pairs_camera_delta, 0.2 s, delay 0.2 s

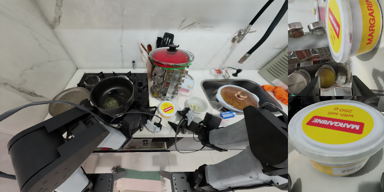R 187 131 574, -68 -30 67, 70 -55 46, 98. L 59 83 544, 68 -38 62, -20 73 66, 34. Camera 554, 1 -60 -80

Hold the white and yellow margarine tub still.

R: position x=-16 y=-20 z=+19 rotation rx=+1.4 ry=+1.1 rz=-0.1 grip=+1 | L: position x=+12 y=+2 z=+13 rotation rx=+0.8 ry=+0.5 rz=-0.2 grip=-1
